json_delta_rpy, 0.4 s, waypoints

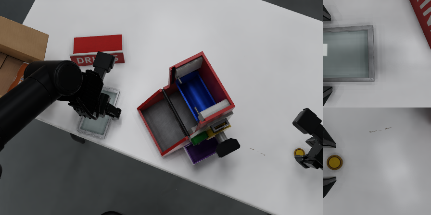R 512 -220 53, 5 21 -98, 97 -24 0, 48. L 382 344 3, 0 1 -100, 15 -99 0, 97. Camera 217 66 1075, 23 11 -97, 42 -91 0

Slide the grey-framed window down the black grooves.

{"right": {"position": {"x": 0.3, "y": 0.5, "z": 0.5}, "rotation": {"roll": -0.1, "pitch": 0.0, "yaw": 0.2}, "grip": 0.44}, "left": {"position": {"x": 1.5, "y": -1.3, "z": -1.4}, "rotation": {"roll": 0.0, "pitch": -0.2, "yaw": 0.1}, "grip": 0.79}}
